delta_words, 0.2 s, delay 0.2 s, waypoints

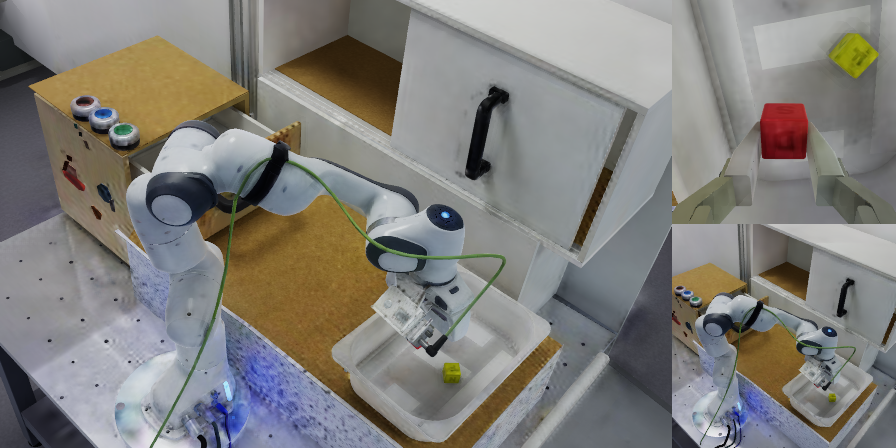R 248 1188 996, 0 100 0, 64 0 -77, 32. Camera 1300, 4 67 74, 100 -6 0

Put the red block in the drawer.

R left 22 up 40 away 24 tipaway 0 close 32
